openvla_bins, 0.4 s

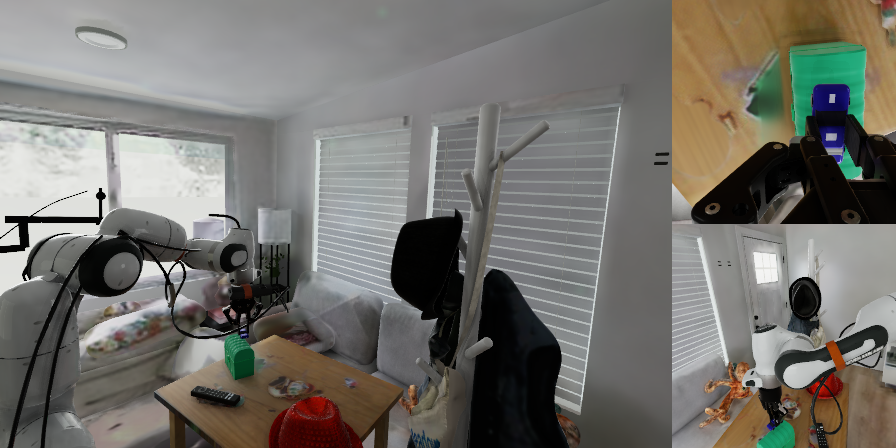R -317 363 1121, -2 99 10, -89 3 -46, 25. Camera 647, 3 -99 -12

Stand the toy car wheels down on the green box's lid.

121 127 131 130 120 127 0
